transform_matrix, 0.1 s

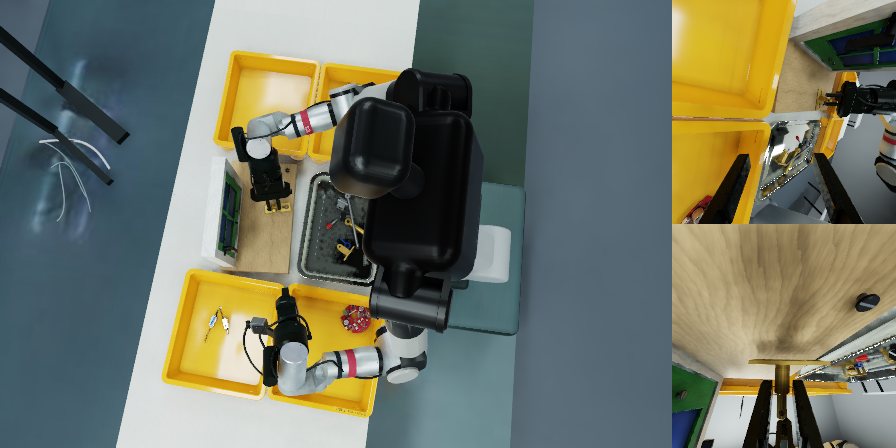R 365 -31 72, -17 59 -79, -96 -28 1, 16. L 269 247 144, 23 -67 -71, 24 -67 70, 63. Camera 127 276 1457, 3 -20 -98, -99 -14 0
right matrix: 0.215 -0.961 -0.174 0.365 -0.761 -0.277 0.586 -0.031 -0.612 0.007 -0.791 0.072; gripper: 0.016
left matrix: 0.944 0.237 0.232 0.269 0.331 -0.669 -0.665 0.247 -0.002 0.704 -0.710 0.144; gripper: 0.063

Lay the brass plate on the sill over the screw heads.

right matrix: 0.219 -0.960 -0.174 0.364 -0.760 -0.279 0.587 -0.030 -0.612 0.004 -0.791 0.070; gripper: 0.000
left matrix: 0.944 0.236 0.232 0.269 0.331 -0.669 -0.665 0.247 -0.002 0.704 -0.710 0.144
